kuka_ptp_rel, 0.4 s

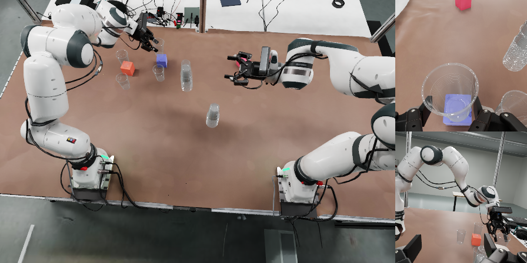R joints 33 -15 -5 -152 115 116 -151, 370 -109 372, 12 99 -4, 98 -11 14, 89. L joints -16 35 6 -96 -59 127 114, 679 274 148, 6 -67 -74, -100 -8 -1, 62. Camera -266 -20 1124, 39 1 -92, 7 -100 1

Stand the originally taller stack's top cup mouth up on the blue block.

R: GRIP(89.8)
L: PTP_REL {A1 0.55, A2 1.33, A3 -0.86, A4 -0.02, A5 -1.48, A6 0.99, A7 2.08}
L: GRIP(62.5)
